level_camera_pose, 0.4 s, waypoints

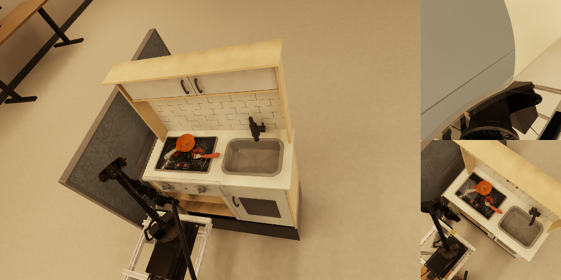R -507 1001 497, 64 76 -13, 60 -60 -53, 0. Camera 890, -26 75 61, 95 32 0
R373750374564576487560440447000

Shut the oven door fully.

R348739376534593487586464465000
